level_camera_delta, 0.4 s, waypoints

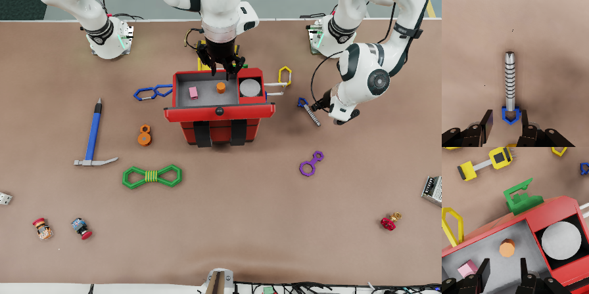R -10 674 475, 0 100 0, 93 0 -37, 43. L 374 960 519, -16 94 29, -88 0 -48, 40. Camera 1039, -2 94 33, 100 2 0

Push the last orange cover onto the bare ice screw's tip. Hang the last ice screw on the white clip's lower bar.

R498525501500518501501 L491550517500501501501
